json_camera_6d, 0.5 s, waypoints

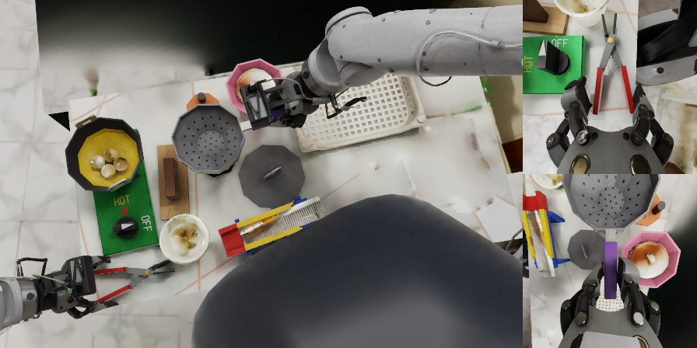R 20 -108 911, -52 35 78, -31 -93 20, 24. L -306 219 962, 73 -4 68, 23 95 -19, 77. Camera 1011, 0 -21 -98
{"right": {"position": [0.020, -0.108, 0.911], "rotation": [-0.797, 0.138, -0.588, -0.311, -0.928, 0.204], "gripper": 0.024}, "left": {"position": [-0.306, 0.219, 0.962], "rotation": [0.638, -0.300, -0.709, 0.233, 0.953, -0.194], "gripper": 0.077}}

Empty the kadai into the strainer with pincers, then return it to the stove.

{"right": {"position": [0.019, -0.109, 0.910], "rotation": [-0.795, 0.139, -0.590, -0.312, -0.928, 0.202], "gripper": 0.000}, "left": {"position": [-0.306, 0.221, 0.956], "rotation": [0.641, -0.302, -0.706, 0.225, 0.953, -0.203], "gripper": 0.057}}
